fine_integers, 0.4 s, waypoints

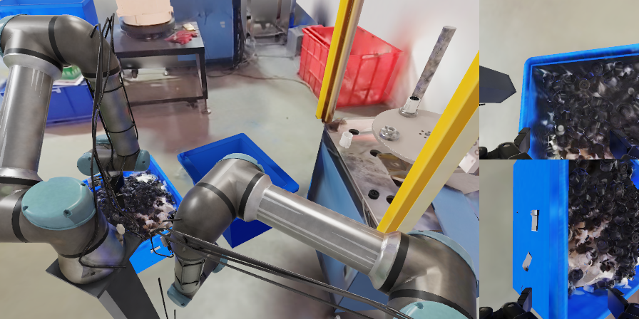R 327 371 260, 37 60 -71, 39 60 70, 87. L 271 594 334, -30 -12 -95, 51 82 -26, 88. Camera -193 -134 1236, 69 29 -66, 38 -92 0
32708,37139,25967,7712,26222,10823,8692,27055,59381,33371,-8270,-27524,2914,8757

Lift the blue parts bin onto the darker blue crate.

25678,40430,25756,7720,26200,10807,8718,38082,72366,33333,-8145,-28879,4238,8760
